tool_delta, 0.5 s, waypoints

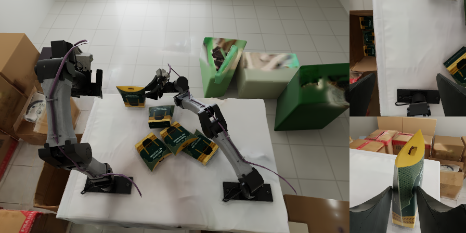R -164 843 647, -96 -19 -18, -18 -2 98, 34. L -343 654 493, 1 88 48, 100 1 -4, 87. Camera 959, -1 86 51, 100 1 0

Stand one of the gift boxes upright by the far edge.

R498499501501500501495
